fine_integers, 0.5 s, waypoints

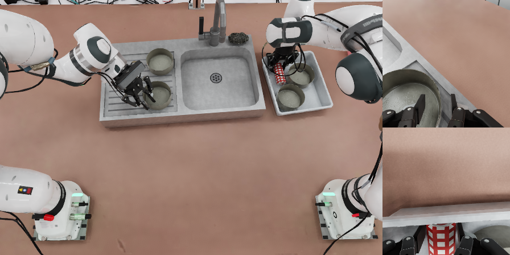R 589 -362 16, -17 -3 -98, 10 -99 1, 51. L 365 207 109, -45 -55 -71, -78 63 0, 41. Camera -99 33 1037, 36 1 -93, 0 -100 -1
58864,-36210,1640,31035,1554,-2750,5138,36534,20734,10871,10302,-21656,4270,4083

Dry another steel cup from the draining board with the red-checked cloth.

58861,-36217,1740,31141,1706,-2753,808,36512,20697,10855,10299,-21642,4258,0
